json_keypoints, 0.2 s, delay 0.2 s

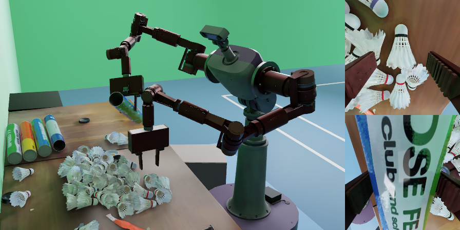R 623 -239 220, 25 49 -83, 76 -63 -14, 65. L 711 94 92, 0 -1 -100, -99 15 0, 64. Base. Camera 1463 1356 845, -53 -77 -34, -82 57 0
{"right": {"points": [592.8, -297.5, 320.6, 590.2, -211.6, 226.6, 655.4, -265.4, 214.4]}, "left": {"points": [711.0, 94.8, 212.0, 669.5, 100.4, 92.0, 752.3, 87.9, 92.0]}, "base": [0.0, 0.0, 0.000]}

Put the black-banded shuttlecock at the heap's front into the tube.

{"right": {"points": [594.7, -300.2, 320.4, 595.0, -216.3, 226.0, 654.8, -266.1, 214.7]}, "left": {"points": [710.0, 90.6, 190.1, 676.6, 95.0, 69.8, 745.5, 84.5, 70.5]}}
